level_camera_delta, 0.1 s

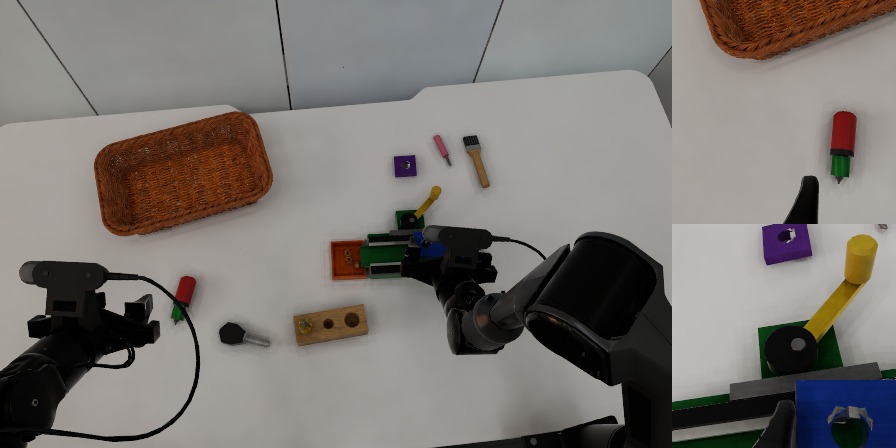R 170 785 285, -1 63 78, 100 9 -5, 84. L -273 638 154, 5 80 60, 100 -2 -5, 55. Camera 846, 0 92 38, 100 0 0

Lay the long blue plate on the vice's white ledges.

R499501499509489490459 L497502500501499501501
